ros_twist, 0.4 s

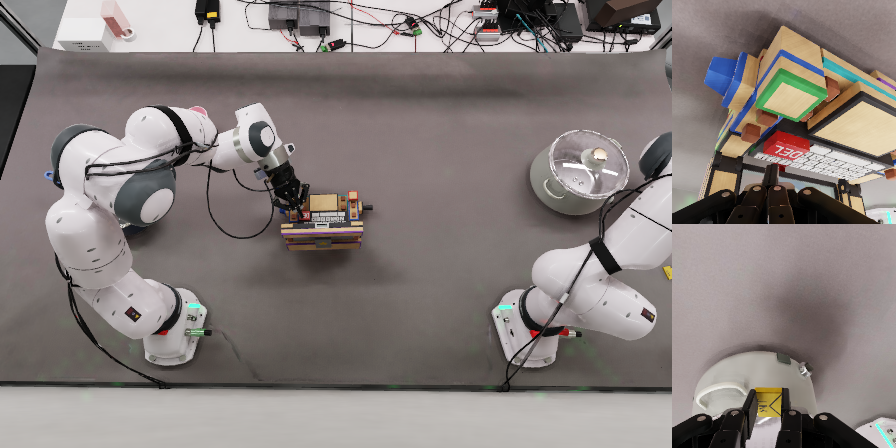R 468 -954 202, -25 42 -87, -96 -25 15, 24. L 288 151 88, -61 -37 -71, 54 -84 -3, 0. Camera -154 26 1214, 34 1 -94, 1 -100 -1

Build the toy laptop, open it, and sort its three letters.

right_twist: {linear: {x: 0.036, y: 0.099, z: 0.044}, angular: {x: -0.09, y: 0.10, z: 0.15}}
right_gripper: {position: 0.000}
left_twist: {linear: {x: 0.003, y: -0.002, z: -0.015}, angular: {x: -0.01, y: -0.01, z: 0.00}}
left_gripper: {position: 0.000}
